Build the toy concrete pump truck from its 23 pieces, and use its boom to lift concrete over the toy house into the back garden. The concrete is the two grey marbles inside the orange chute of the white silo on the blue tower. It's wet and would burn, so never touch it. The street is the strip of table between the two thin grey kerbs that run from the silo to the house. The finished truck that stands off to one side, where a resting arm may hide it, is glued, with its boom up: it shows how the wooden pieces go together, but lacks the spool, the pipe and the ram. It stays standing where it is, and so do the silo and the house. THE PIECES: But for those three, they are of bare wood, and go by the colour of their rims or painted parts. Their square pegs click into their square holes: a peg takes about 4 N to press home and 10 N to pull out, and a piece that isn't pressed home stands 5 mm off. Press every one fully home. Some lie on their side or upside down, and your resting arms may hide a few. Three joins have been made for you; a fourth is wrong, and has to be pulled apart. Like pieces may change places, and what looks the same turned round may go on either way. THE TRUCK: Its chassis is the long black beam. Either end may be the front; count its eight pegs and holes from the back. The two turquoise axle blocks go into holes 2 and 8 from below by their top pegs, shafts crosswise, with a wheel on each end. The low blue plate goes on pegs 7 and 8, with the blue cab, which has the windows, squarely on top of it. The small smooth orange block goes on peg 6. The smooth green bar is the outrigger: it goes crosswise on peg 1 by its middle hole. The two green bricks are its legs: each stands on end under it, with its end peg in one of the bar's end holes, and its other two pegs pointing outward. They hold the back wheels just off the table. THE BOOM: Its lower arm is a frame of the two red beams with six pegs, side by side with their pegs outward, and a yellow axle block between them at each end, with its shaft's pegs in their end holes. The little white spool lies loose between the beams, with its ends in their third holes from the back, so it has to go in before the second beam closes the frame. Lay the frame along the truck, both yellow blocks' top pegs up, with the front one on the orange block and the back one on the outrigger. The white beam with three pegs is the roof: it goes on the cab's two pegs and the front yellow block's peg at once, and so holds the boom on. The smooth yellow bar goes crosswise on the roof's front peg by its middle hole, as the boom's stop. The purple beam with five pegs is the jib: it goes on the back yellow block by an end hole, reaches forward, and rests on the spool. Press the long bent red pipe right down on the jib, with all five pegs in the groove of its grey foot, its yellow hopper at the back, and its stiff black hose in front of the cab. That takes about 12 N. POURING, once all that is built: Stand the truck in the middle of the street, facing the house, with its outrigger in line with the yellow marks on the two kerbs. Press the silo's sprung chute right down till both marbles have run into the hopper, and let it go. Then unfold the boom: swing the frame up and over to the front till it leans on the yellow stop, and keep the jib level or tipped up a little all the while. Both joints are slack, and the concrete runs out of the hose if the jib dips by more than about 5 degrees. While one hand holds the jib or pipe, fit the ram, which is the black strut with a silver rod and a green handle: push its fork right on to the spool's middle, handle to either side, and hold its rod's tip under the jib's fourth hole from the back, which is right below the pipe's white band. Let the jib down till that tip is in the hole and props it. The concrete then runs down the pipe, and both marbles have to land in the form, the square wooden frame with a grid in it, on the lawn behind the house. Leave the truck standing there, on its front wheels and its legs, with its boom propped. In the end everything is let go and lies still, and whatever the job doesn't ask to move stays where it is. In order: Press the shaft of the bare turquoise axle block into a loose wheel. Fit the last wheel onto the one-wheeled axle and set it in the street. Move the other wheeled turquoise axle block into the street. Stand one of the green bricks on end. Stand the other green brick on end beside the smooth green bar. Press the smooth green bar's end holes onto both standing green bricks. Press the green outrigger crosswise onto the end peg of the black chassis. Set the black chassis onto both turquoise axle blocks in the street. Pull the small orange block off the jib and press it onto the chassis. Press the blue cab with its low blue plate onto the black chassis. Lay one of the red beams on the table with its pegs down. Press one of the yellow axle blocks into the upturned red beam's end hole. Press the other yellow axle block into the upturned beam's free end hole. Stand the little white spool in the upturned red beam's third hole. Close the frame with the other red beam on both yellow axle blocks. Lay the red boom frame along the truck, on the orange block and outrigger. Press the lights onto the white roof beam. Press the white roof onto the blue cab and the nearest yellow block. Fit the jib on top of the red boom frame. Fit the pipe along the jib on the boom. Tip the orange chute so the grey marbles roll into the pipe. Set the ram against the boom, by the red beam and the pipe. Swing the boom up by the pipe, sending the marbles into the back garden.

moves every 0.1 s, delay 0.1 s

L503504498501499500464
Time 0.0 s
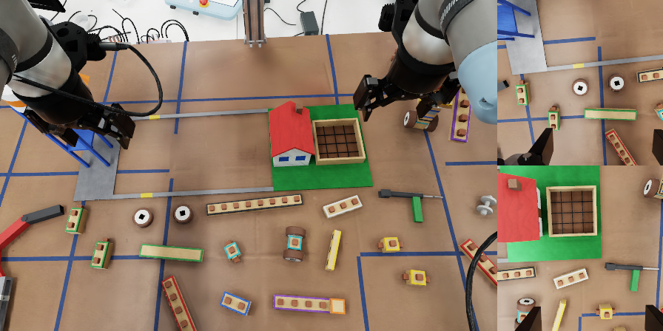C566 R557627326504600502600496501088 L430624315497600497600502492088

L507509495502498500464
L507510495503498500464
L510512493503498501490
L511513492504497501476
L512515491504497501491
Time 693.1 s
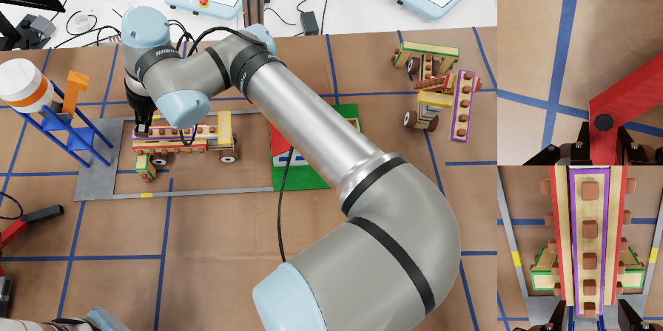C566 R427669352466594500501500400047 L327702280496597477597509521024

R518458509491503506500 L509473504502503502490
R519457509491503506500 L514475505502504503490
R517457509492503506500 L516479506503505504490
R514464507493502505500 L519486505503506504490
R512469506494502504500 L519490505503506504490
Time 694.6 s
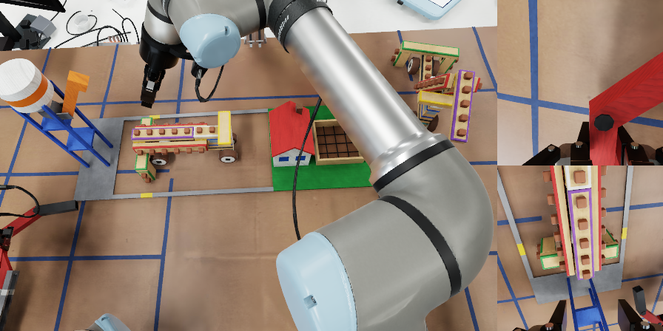C566 R437645357455588486497482402047 L340691285483598487598518507024

R509478504495502503500 L522495507503507504490
R508483500496501502500 L522495507503507504490
R507487496497501502500 L522494507503507504490
R506490492497501502500 L522494507504508505490
R506490489498501502500 L523494507504508505490
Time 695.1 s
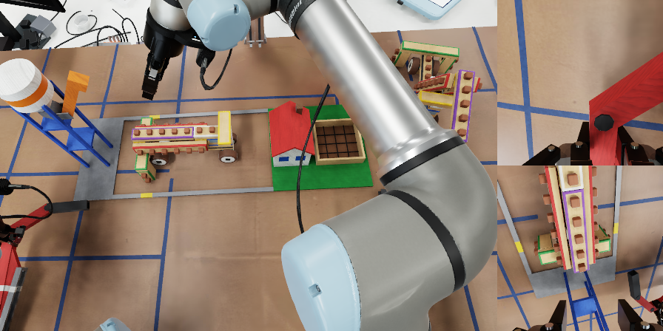C566 R440640357453586482496478403047 L347689287478597493597523501024

R506490488498501502500 L523494507504508505490
R505491488 L523495507504508505490
R505492488498501501500 L522495506503507505490
R504495485 L521495506503507505490
R503498482 L521495506503507505490
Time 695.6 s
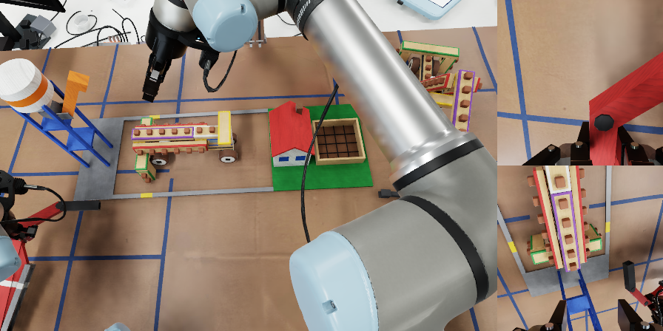C566 R441637353451585481495476403047 L353687289472596499596528494024

R502501480 L522495506503507505490
R501503477 L522495506504507504490
R500503476 L522495507504507504490
R500504475 L522495507504507504490
R500504475 L522495507503507505490
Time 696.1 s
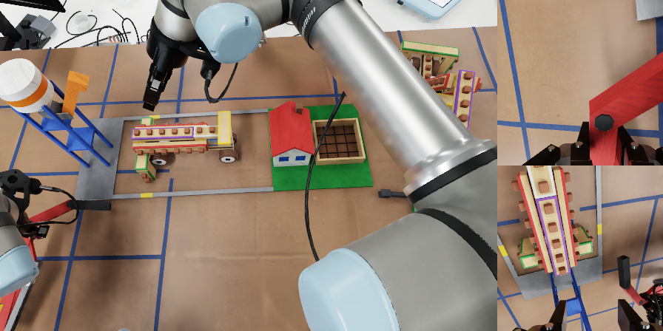C566 R442638348451585481495475403047 L359685291468594505594533489024

R500503480 L518496505502506504490
R500503480 L518496505503506504490
R500503480 L518496505503506504490
R500503478 L520495506503506504490
R500504477 L522495506503507505490
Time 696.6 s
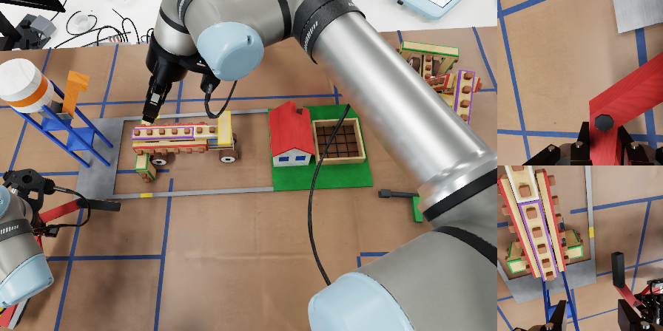C566 R442639342451585481495475403047 L365683293464593511591537484024

R500504476 L523494507504507505490
R500504476 L523494507504507505490
R500504477 L522495506504507504490
R500503480 L522495506503507504490
R500503484 L522495506503507505490
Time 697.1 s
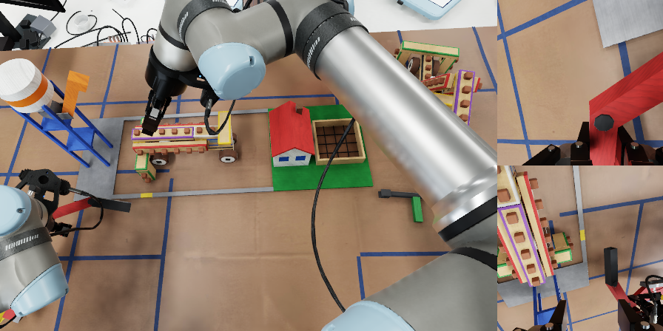C566 R442641335451585481495475403047 L372681295460590517588543479024

R500502486 L522495507503507505490
R500502488 L522494507504507505490
R500501489 L523494507504507505490
R500501490 L523494507504507505490
R500501491 L522495506504507505490
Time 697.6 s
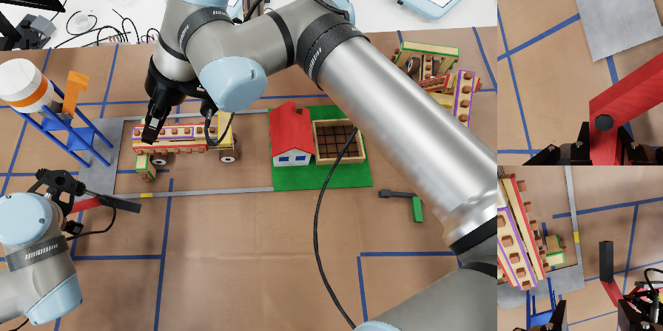C566 R442642331451585481495475403047 L378679298457587524584548475024

R500500493 L522495506503507505490
R500500495 L522495506503507505490
R500499496 L522495506503507505490
R500499498 L522495507503508505490
L523495507504508505490
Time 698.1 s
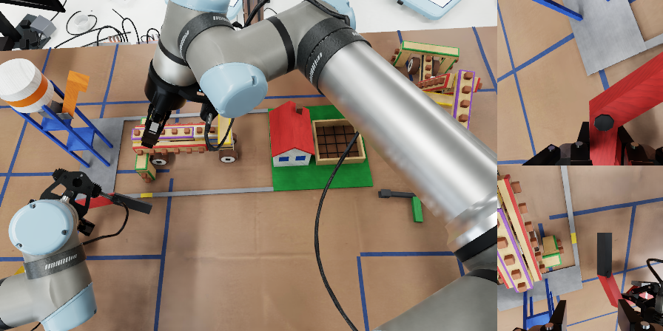C566 R442642329451585481495475403047 L385677300455584530579553471024

L523495507504508505490
L522496506503507504490
L522496506503507504490
L522496506503507504490
L522495506503507505490
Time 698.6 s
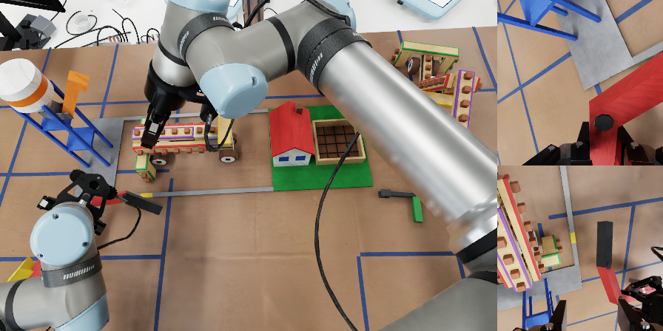C566 R442642329451585481495475403047 L391675302453580537574558467024

L522495507504507505490
L523495507504507505490
L523495507504507505490
L521496506503507505490
L521496506503507505490
